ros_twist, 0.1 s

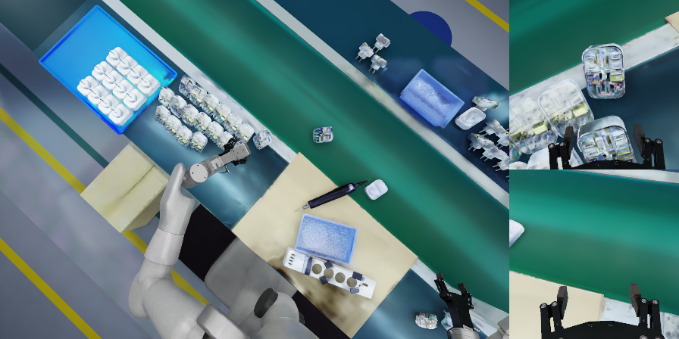R 460 -328 176, 77 23 -60, 26 -97 -3, 71. L 366 496 65, 72 -11 -69, -33 -92 -20, 71. Camera 273 351 916, 8 6 -100, 65 -76 0

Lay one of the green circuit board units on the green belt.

right_twist: {linear: {x: 0.000, y: 0.000, z: 0.000}, angular: {x: 0.00, y: 0.00, z: 0.00}}
right_gripper: {position: 0.071}
left_twist: {linear: {x: 0.000, y: 0.004, z: -0.008}, angular: {x: 0.00, y: 0.00, z: 0.00}}
left_gripper: {position: 0.067}
